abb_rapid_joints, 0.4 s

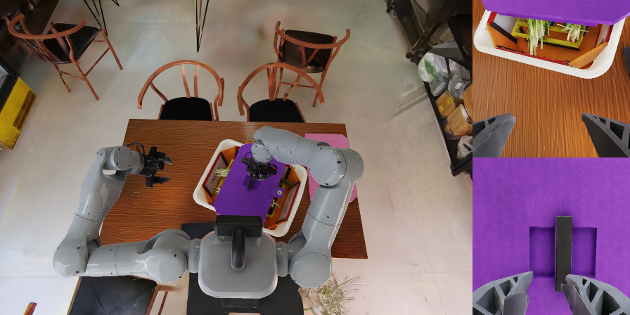R joints -135 76 123 -102 40 -24 47, 372 -64 183, -11 9 -99, 37 93 4, 30. L joints -48 8 29 -116 -24 16 -85, 337 288 291, 24 -46 -85, -96 3 -29, 55. Camera -129 -13 1305, 46 3 -89, 4 -100 -2
T_ROB_R: MoveAbsJ [-134.7,76.1,122.8,-102.1,39.9,-23.5,46.9], vmax, fine, tool0;
T_ROB_R: g_MoveTo 29.6;
T_ROB_L: MoveAbsJ [-48.0,7.8,28.7,-115.6,-24.4,15.8,-84.8], vmax, fine, tool0;
T_ROB_L: g_MoveTo 55.0;

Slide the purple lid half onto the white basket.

T_ROB_R: MoveAbsJ [-126.9,55.7,112.1,-112.3,13.4,-22.4,33.3], vmax, fine, tool0;
T_ROB_R: g_MoveTo 29.8;
T_ROB_L: MoveAbsJ [-44.2,-11.4,33.2,-121.9,-24.0,1.9,-73.7], vmax, fine, tool0;
T_ROB_L: g_MoveTo 48.6;
